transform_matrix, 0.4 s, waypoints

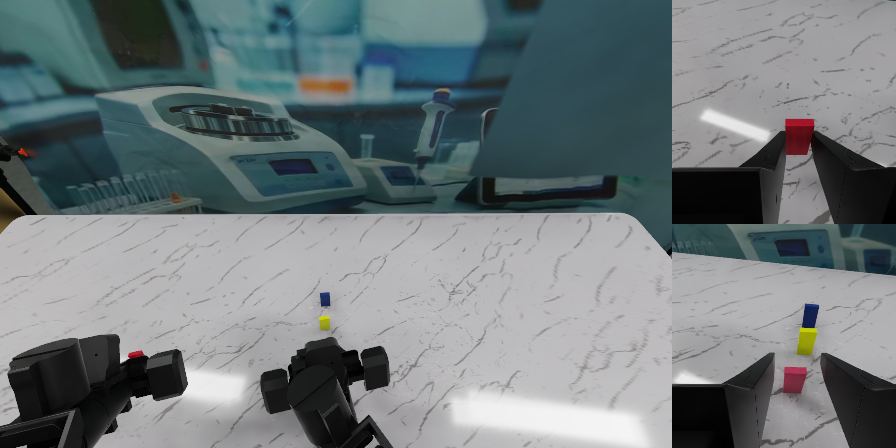R 419 22 69, 88 18 -43, 22 -98 2, 35. L 386 318 79, 72 18 -67, 24 -97 0, 17. Camera 182 -11 619, 69 1 -72, 1 -100 -1
right matrix: 0.417 0.216 0.883 0.419 0.114 -0.976 0.185 0.022 0.902 0.023 -0.431 0.069; gripper: 0.035
left matrix: 0.648 0.240 0.723 0.386 0.162 -0.971 0.177 0.318 0.744 0.002 -0.668 0.079; gripper: 0.017

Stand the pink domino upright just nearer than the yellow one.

right matrix: 0.404 0.294 0.866 0.413 0.306 -0.936 0.175 0.021 0.862 0.194 -0.469 0.065; gripper: 0.036
left matrix: 0.651 0.241 0.720 0.386 0.170 -0.970 0.172 0.318 0.740 0.010 -0.672 0.079; gripper: 0.013
